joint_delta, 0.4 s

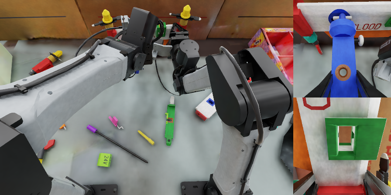R joints 10 126 60 67 7 -90, 564 -116 139, 100 7 1, -1 -1 100, 62. L joints -27 102 75 -21 -21 -23, 449 35 156, 72 3 -69, 6 -100 1, 30. Camera 80 6 553, 43 -1 -90, -3 -100 0

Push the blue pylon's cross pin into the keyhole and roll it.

R500500500500500501460 L508526513506498506470
